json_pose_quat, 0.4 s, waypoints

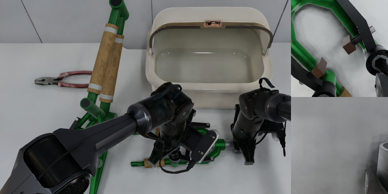R 362 -213 12, 0 0 -100, -100 -3 0, 25. L 314 -27 99, 2 -3 -100, -81 59 -3, 10. Camera -13 -8 852, 54 6 -84, 3 -100 -5
{"right": {"position": [0.362, -0.213, 0.012], "rotation": [0.000, -0.718, 0.696, 0.000], "gripper": 0.025}, "left": {"position": [0.314, -0.027, 0.099], "rotation": [0.004, -0.454, 0.891, -0.017], "gripper": 0.010}}

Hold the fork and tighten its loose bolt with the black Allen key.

{"right": {"position": [0.364, -0.213, 0.012], "rotation": [0.003, -0.718, 0.696, -0.002], "gripper": 0.000}, "left": {"position": [0.317, -0.028, 0.098], "rotation": [0.008, -0.285, 0.958, -0.013], "gripper": 0.000}}
